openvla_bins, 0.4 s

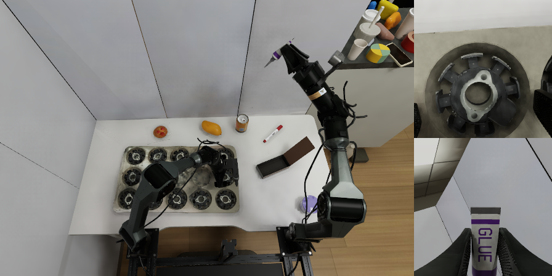R 219 -243 625, -63 -77 -12, 43 -47 77, 24. L 78 174 1090, 30 48 83, 0 87 -50, 99. Camera 1082, -3 -50 -87

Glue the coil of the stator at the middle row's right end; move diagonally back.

128 128 128 128 128 128 26 133 136 141 127 129 129 177
